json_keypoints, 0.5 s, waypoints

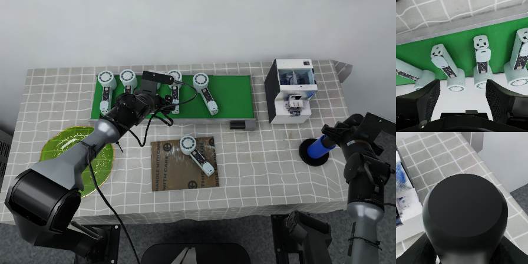R 246 -424 214, 68 -36 -64, -47 -88 -1, 37. L 399 103 148, 57 -15 -81, 28 96 1, 66. Camera -9 7 857, 38 -3 -92, -5 -100 1
{"right": {"points": [164.0, -381.1, 290.9, 259.0, -398.8, 214.3, 232.6, -448.8, 214.0]}, "left": {"points": [330.4, 121.1, 244.5, 410.6, 144.0, 148.0, 386.7, 61.1, 147.1]}}

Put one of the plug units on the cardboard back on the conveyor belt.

{"right": {"points": [162.3, -379.9, 271.0, 251.4, -416.2, 198.7, 242.1, -433.9, 198.8]}, "left": {"points": [236.8, 242.7, 253.2, 316.2, 267.0, 156.1, 293.0, 182.4, 155.6]}}
